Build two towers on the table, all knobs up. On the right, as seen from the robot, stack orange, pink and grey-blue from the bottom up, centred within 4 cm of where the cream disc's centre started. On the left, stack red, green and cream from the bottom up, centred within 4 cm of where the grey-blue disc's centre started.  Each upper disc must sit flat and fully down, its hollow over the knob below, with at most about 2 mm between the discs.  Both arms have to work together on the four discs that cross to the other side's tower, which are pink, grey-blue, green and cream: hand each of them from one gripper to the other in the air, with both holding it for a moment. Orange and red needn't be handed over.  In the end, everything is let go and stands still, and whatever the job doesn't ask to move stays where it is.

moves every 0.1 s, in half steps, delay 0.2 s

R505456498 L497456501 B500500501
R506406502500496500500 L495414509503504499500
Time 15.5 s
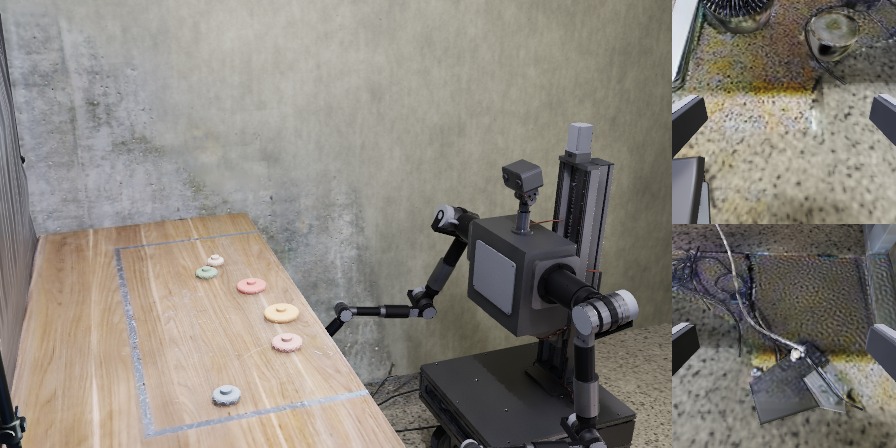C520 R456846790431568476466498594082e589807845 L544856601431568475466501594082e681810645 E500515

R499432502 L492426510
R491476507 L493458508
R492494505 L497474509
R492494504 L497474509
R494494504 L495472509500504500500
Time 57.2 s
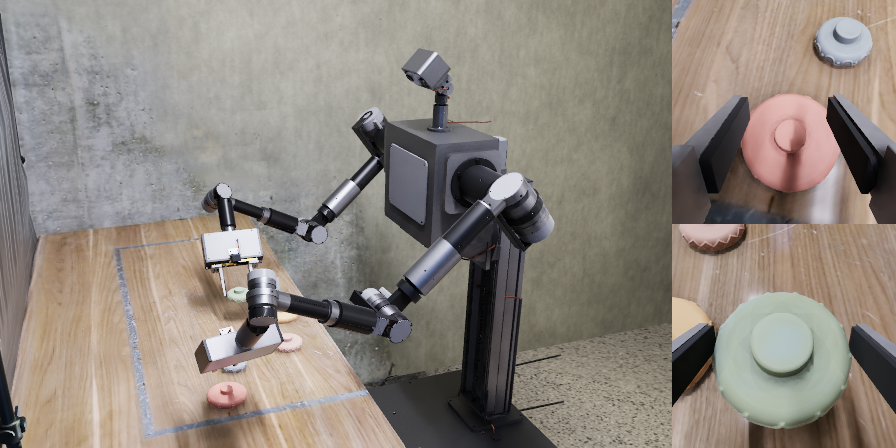C520 R438695648521570432405500470065e485688742 L442693559464571561586500551038e532674568 E500546

hold
L495504519499500497500e498504510
L480510578496502494500e493518536
L465516653494508493500e489532571
L463512721493512495500e487542598
L472496767496512499500e491544616
L492476783501512503500e496540622
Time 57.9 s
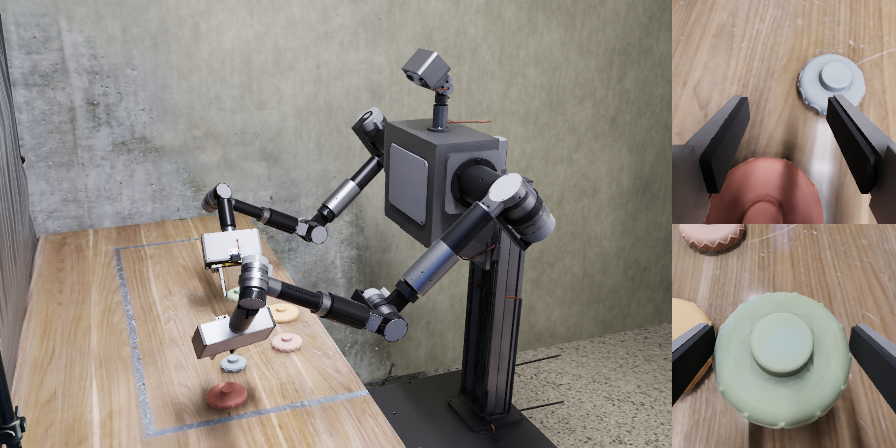C520 R438695648521570432405500470065e485688742 L436696587469575559587498549038e530678580 E500546

L512458769506514507500e500530615
L522452719508512507500e503518595
L521464635507508505500e502508558
L510484553e502502524
L503496510
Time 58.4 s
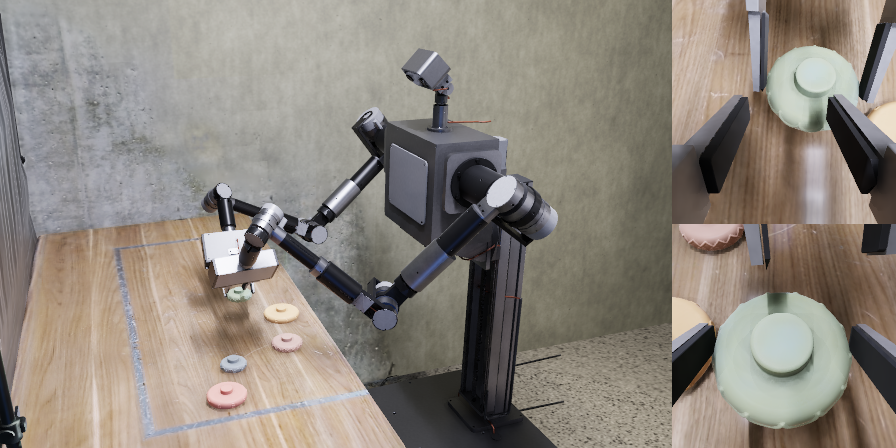C520 R438695648521570432404500470065e485688742 L437686647472571565592500540038e529685604 E500546

hold
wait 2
L499502502
L501504503
L501506503e504502459
L501506504e505502444
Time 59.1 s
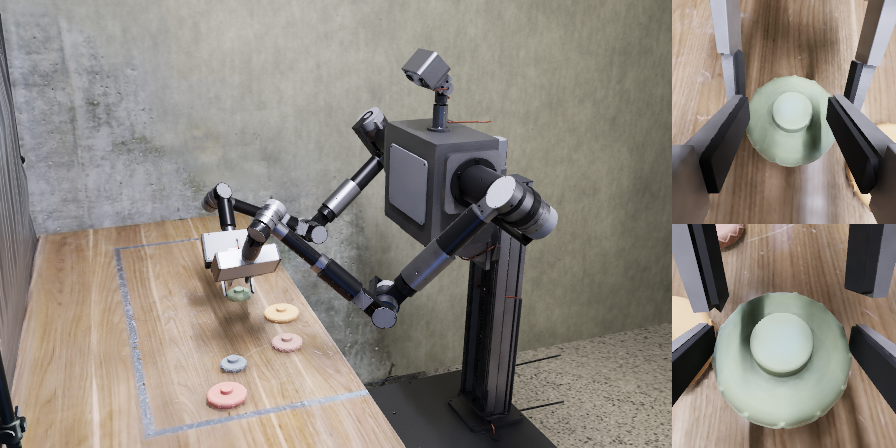C520 R438695648521570432404500470065e485688742 L437687648472571565592499539038e530686605 E500546

L501510496
L500506500
L501504503e504496461
L501504504e503496450
L501510498
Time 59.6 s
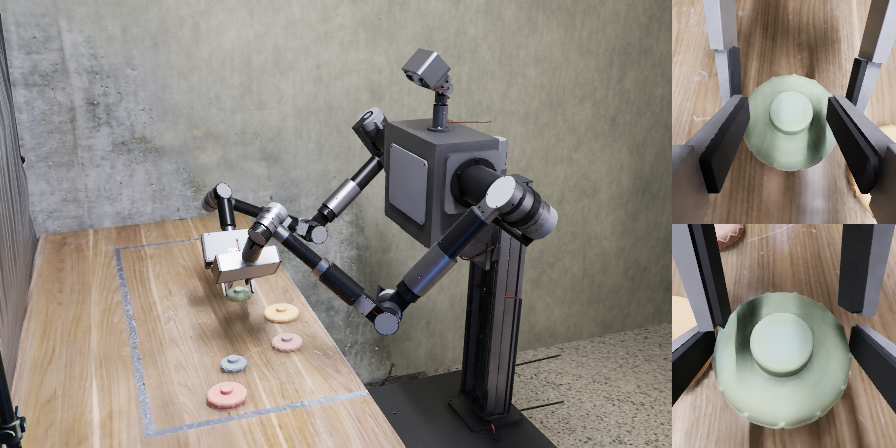C520 R438695648521570432404500471065e485688742 L437688650472570566592499540038e531687598 E500546

L502506501
L501506503e502496471
L499504502e502492465
L501506496
L499504502
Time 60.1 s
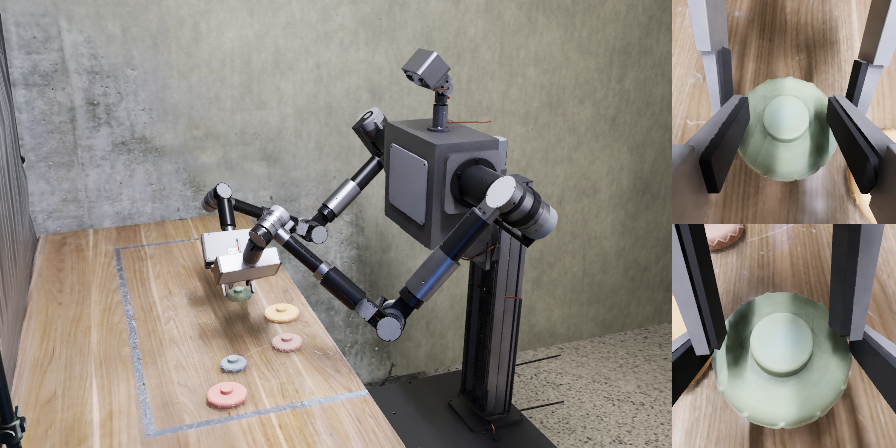C520 R438695648521570432404500471065e485688742 L437690650472570565592500540038e532686591 E500546

L499506504
L499504504e500492477
L499504502e500490470
L499506497
hold
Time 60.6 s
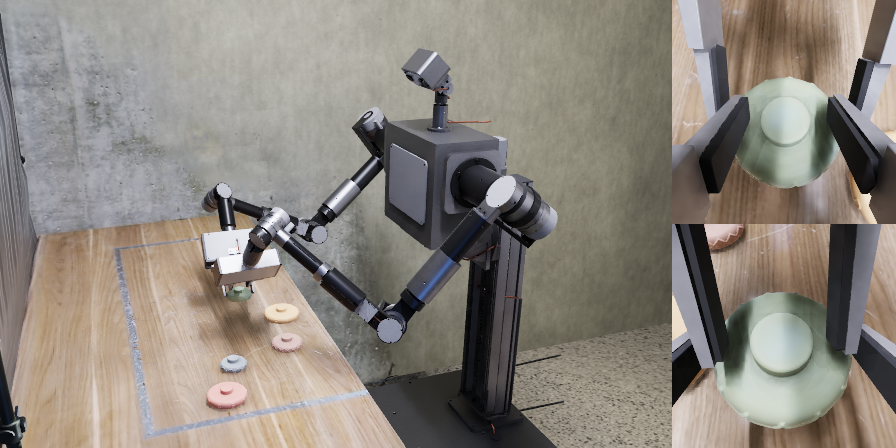C520 R438695648521570432404500471065e485688742 L437691651472570565592500540038e532686587 E500546

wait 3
L500502500
L499504502
L499502502500500500462
L500500500498500499462
L500500500500500500477
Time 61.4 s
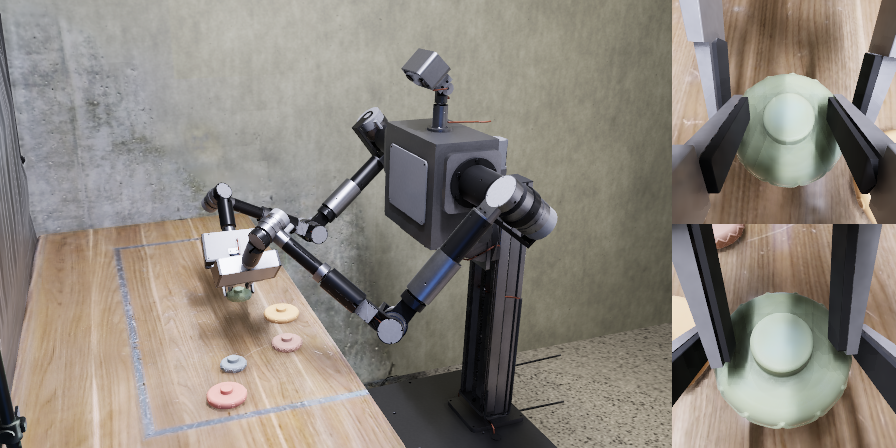C520 R438695648521570432404500470065e485688742 L437692651472570565592500539024e532685586 E500546

L500500500500498500477
L500500500500500500477
hold
hold
hold
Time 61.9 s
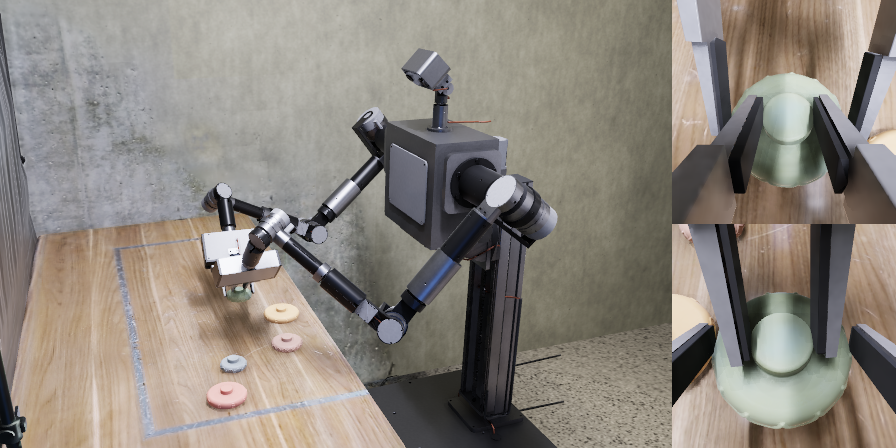C520 R438695649521571433405500470065e485688742 L437692651472571565592500540024e532685586 E500546

hold
hold
hold
R500500500500500500514
R498500499500500500514
R498498499500500500509
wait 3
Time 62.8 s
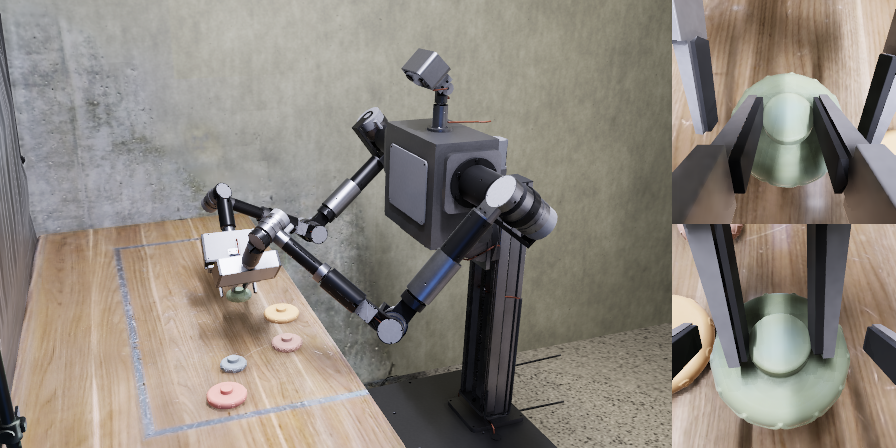C520 R438695648521571432404500471080e484687742 L437692651472571565592500540024e532685586 E500546

R495472513
R492446527
R483428547500502500463
R477422564500502500463
R483452541497500501487e468486524
R492486510e484496515
hold
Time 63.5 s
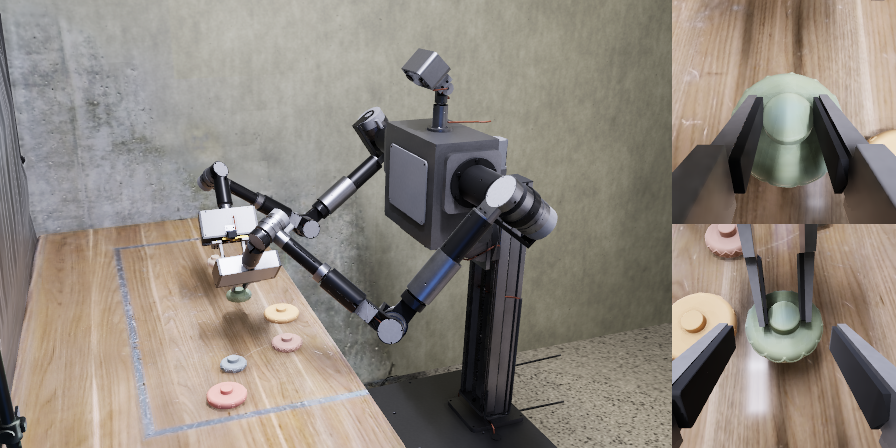C520 R434679659520570431404499471045e478684744 L437692651472571565592500540024e532685586 E500546

hold
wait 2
L495502483498498499490e499498496
L483508436496496499490e501494485
L470512376494492500490e501488473
L465514326492488499490e504484461
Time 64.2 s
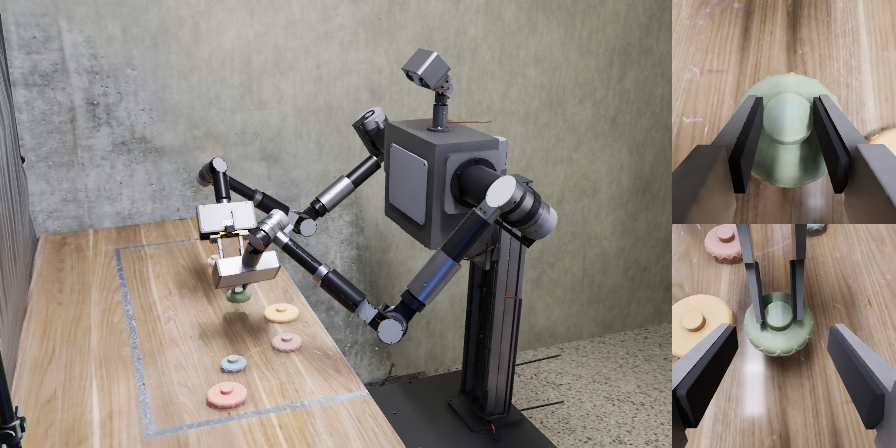C520 R433679659520570431404499471044e476683746 L435693646472571564592500540024e532685584 E500546

L474514295492488497490e504480455
L491508280496488499490e505476451
L509504282500490500490e508476450
L524502298504492499490e507474451
L535496328508494501490e507476458
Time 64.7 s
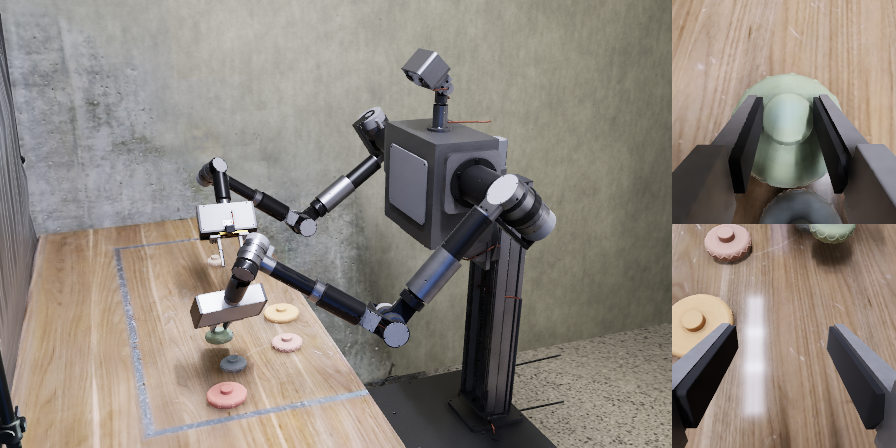C520 R433679659520570431404499471044e476683746 L432697594468575557588501548024e533680574 E500546

L538494365509496503490e507480464
L533494403508496503490e506484472
L520496444e504490484
L506496479e500494494
L501496496
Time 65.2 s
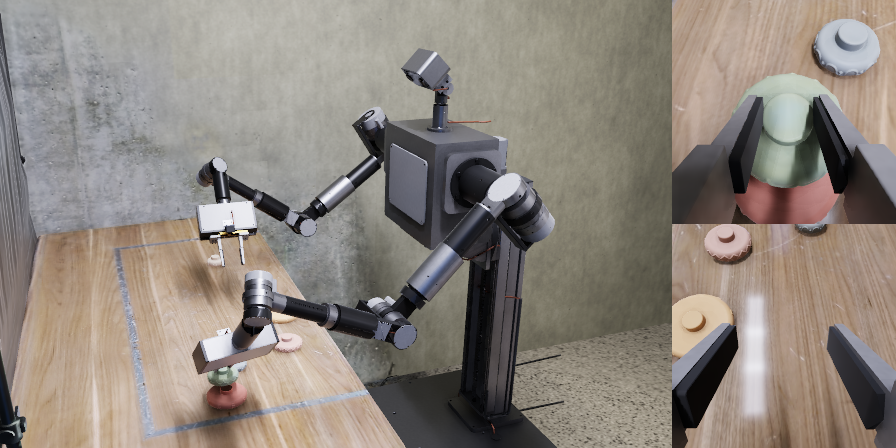C520 R433679659520570431404499471044e476683746 L440697562465571560586499551024e534676565 E500546

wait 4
L501502498
L501504496
L501504496
L501504496
L501504496
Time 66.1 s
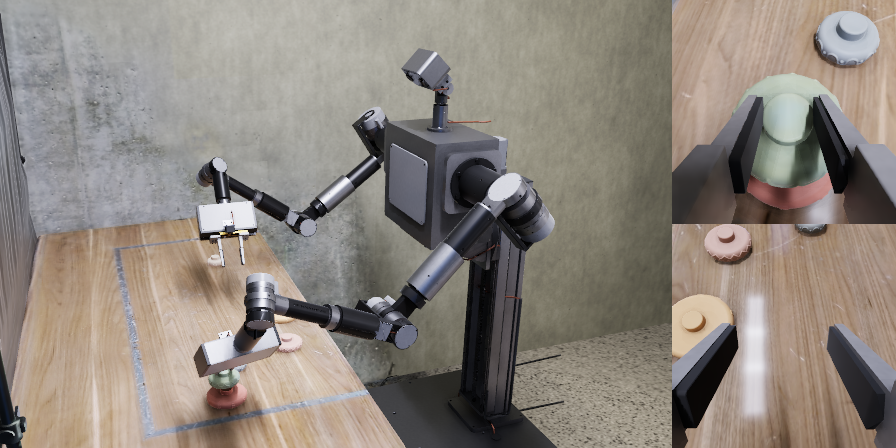C520 R433679659520570431404499471044e476683746 L441697561465571560586499551024e535675564 E500546

L501504496
L501506496
L501506496
L503504497
L501504498
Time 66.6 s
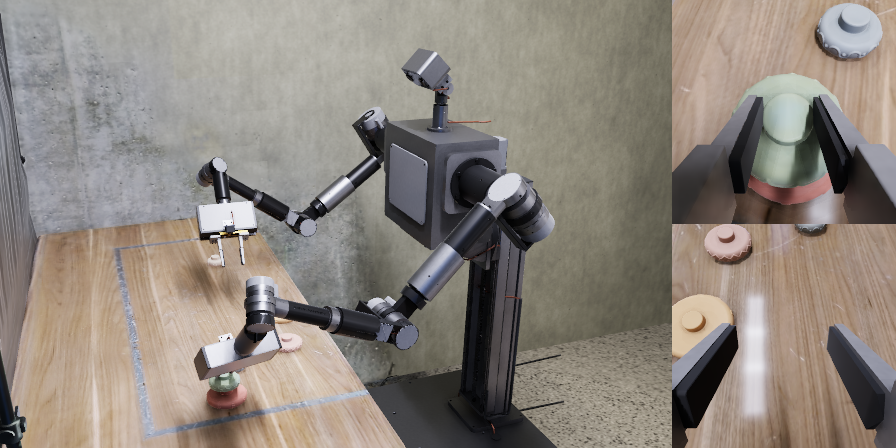C520 R433679659520570431404499471044e476683746 L441698560465572560586499551024e535675564 E500546

L500504500
L500504500
L500506500
L499504502
L500504500
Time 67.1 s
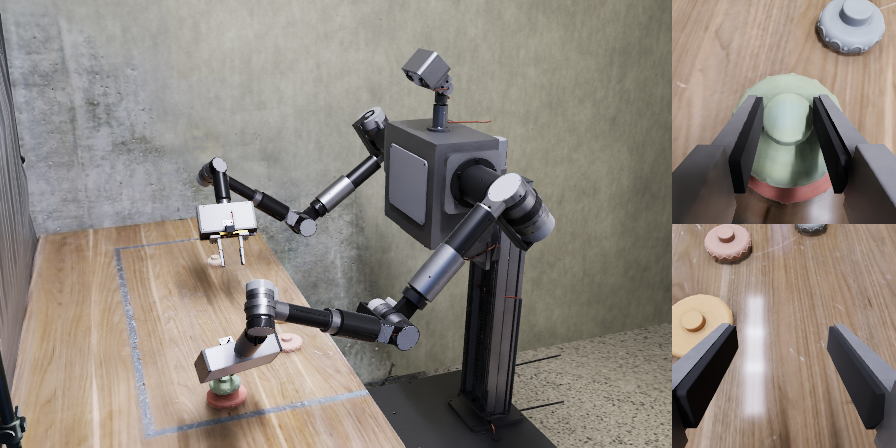C520 R433679659520570431404499471044e476683746 L441700560465571560586499551024e535676564 E500546

L500506500
L502506501
L500506500
L500506500
L500506500
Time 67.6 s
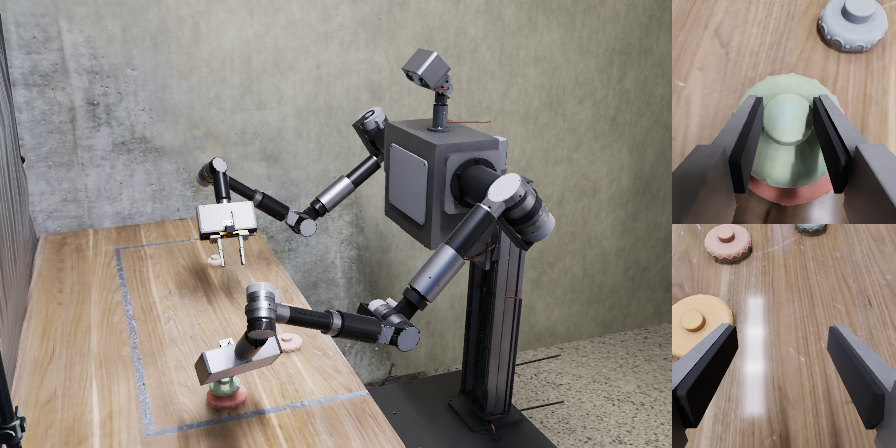C520 R433679659520570431404499471044e476683746 L441700560464571561586499551024e536676564 E500546

L500508500
L502506501
L500500500
L500500500
hold
